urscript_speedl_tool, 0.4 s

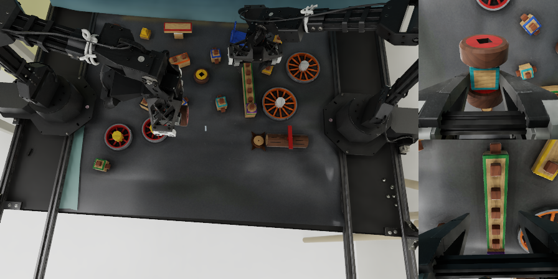R 135 730 439, -2 100 0, 100 2 6, 55. L -82 593 235, 1 100 2, 6 -2 100, 31. Camera 811, 1 96 27, 100 -1 0

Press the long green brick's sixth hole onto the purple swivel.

speedl(in_tool([0.002, -0.005, 0.025, 0.02, 0.01, -0.01]), a=5) # right
rq_move(42) # right
speedl(in_tool([0.000, 0.000, 0.000, 0.00, 0.00, 0.00]), a=5) # left
rq_move(255) # left
